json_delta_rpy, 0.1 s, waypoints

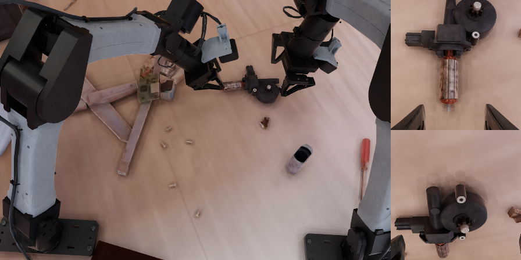R 390 -173 77, -5 23 -97, -98 -17 1, 97. L 386 -23 63, 11 -65 -75, -98 -18 0, 50. Camera -115 6 709, 48 2 -88, 6 -100 0

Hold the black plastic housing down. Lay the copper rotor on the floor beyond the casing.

{"right": {"position": {"x": -2.3, "y": 6.0, "z": -2.0}, "rotation": {"roll": 1.1, "pitch": 0.5, "yaw": 0.8}, "grip": 1.00}, "left": {"position": {"x": 0.5, "y": 0.0, "z": 0.6}, "rotation": {"roll": 0.3, "pitch": 0.1, "yaw": 0.4}}}
